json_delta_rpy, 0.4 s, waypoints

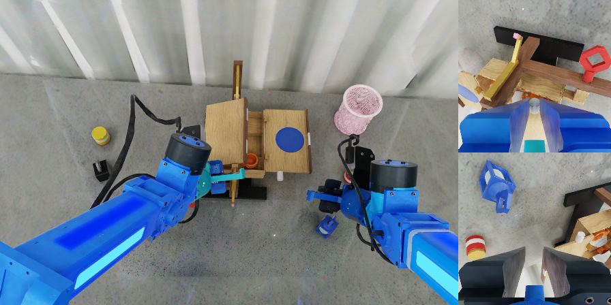R 386 -193 110, 53 30 -79, 3 93 37, 23. L 420 30 115, 51 -32 -80, 2 93 -37, 12. Camera 145 4 802, 42 0 -91, 1 -100 1

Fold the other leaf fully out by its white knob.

{"right": {"position": {"x": -0.2, "y": 0.0, "z": -0.2}, "grip": 0.29}, "left": {"position": {"x": 0.2, "y": 25.7, "z": 15.3}, "rotation": {"roll": 0.1, "pitch": -0.2, "yaw": 0.1}, "grip": 0.00}}
